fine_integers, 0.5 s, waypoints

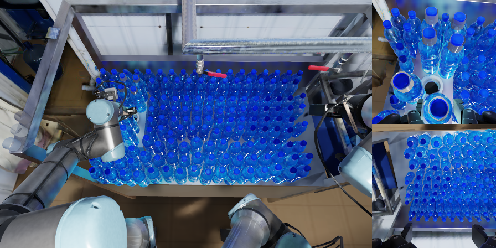R 370 -379 518, 48 -3 -88, 3 100 -2, 88. L 516 287 202, 43 5 -90, 13 -99 0, 48. Camera 82 2 1064, 41 1 -91, 1 -100 -1
36993,-37910,51827,349,26415,-312,8754,51569,28702,20232,-30294,-2016,-6971,4779

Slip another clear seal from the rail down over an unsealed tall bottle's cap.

36994,-37912,51830,348,26414,-312,8760,52051,29261,35529,-30285,-1830,-7055,4719
